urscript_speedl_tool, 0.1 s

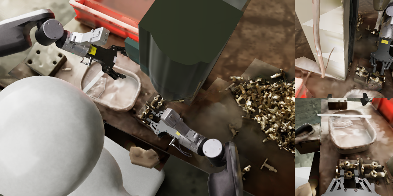R 20 1108 222, -70 49 52, 59 0 81, 21. L -75 1017 378, 80 57 -17, -21 1 -98, 68. Camera 1167, 0 97 25, 100 0 0

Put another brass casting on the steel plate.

speedl(in_tool([0.039, 0.007, -0.070, -0.02, -0.02, 0.02]), a=5) # right
rq_move(154) # right
speedl(in_tool([0.000, 0.000, 0.000, 0.00, 0.00, 0.00]), a=5) # left
rq_move(3) # left
